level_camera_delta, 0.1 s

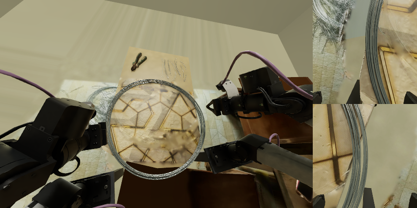R 314 384 216, -14 90 41, 95 0 32, 70. L -181 376 82, -10 89 44, 99 3 17, 69. Camera 504, 9 88 47, 99 -11 0

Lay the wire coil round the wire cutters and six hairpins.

R484543512509504503494 L511548510509487499495
